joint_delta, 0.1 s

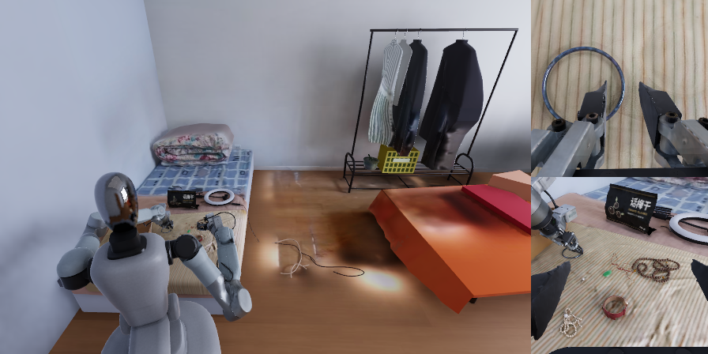R joints -96 62 72 136 40 -34 -23, 418 -326 252, 93 26 -26, 27 -96 0, 92. L joints -25 -90 82 -50 -132 28 -37, 703 -95 21, 48 -14 -86, -28 -96 0, 25. Camera -924 -256 1275, 82 -29 -49, -33 -94 0

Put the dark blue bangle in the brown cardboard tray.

L505493503516505503511501
